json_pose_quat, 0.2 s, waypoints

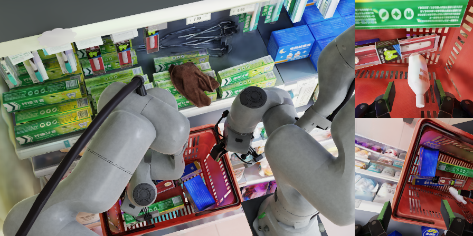R 274 -213 -76, 2 11 -99, -35 93 9, 84. L 331 98 -304, 44 3 -90, -8 100 0, 68. Camera -268 113 1250, 47 -14 -87, -28 -96 0
{"right": {"position": [0.274, -0.213, -0.076], "rotation": [0.018, -0.178, 0.983, 0.051], "gripper": 0.084}, "left": {"position": [0.331, 0.098, -0.304], "rotation": [0.225, -0.039, 0.973, 0.009], "gripper": 0.068}}

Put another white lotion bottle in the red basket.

{"right": {"position": [0.273, -0.213, -0.076], "rotation": [0.018, -0.177, 0.983, 0.050]}, "left": {"position": [0.318, 0.101, -0.229], "rotation": [0.239, -0.034, 0.970, 0.011]}}
